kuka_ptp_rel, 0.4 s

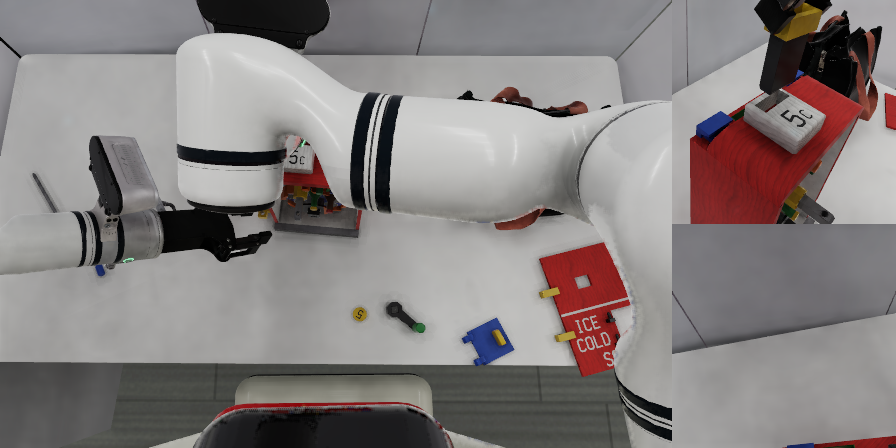R joints 120 85 -156 -69 92 77 95, 420 37 335, 49 -2 -87, -12 -99 -5, 38. L joints -13 -77 105 106 -96 -59 33, 315 102 232, 24 -72 -64, -86 -47 21, 42. Camera 147 -11 866, 25 0 -97, -1 -100 0

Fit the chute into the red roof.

R: PTP_REL {A1 0.45, A2 2.07, A3 -0.03, A4 2.96, A5 -0.25, A6 1.01, A7 -3.04}
R: GRIP(0.0)
L: GRIP(42.6)
